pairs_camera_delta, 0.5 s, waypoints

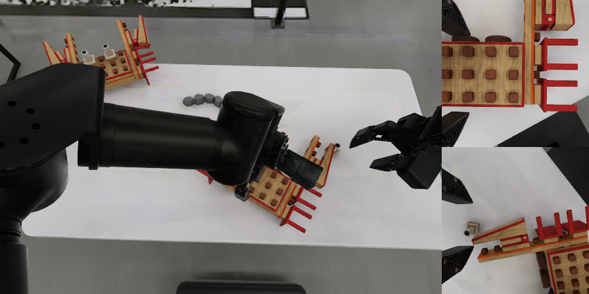R 346 17 629, -24 26 94, -72 -69 0, 64. L 88 84 678, 9 44 89, -52 79 -33, 103. Camera 740, 0 -39 -92

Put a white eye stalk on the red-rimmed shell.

R: position x=-7 y=-32 z=+99 rotation rx=-8.7 ry=+16.7 rz=+5.8 grip=-9 | L: position x=+0 y=-1 z=-1
